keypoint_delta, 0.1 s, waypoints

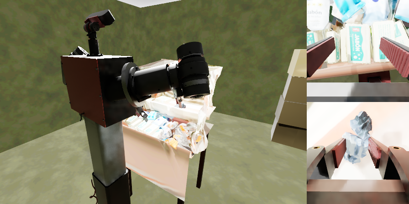R 224 470 1208, 24 95 21, 28 14 -95, 40. L -81 519 1046, 28 84 47, 72 14 -68, 81. Camera 506, 0 34 94, 100 0 0

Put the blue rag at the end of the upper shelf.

R502496501501501494499499502 L500499500497501502504501496
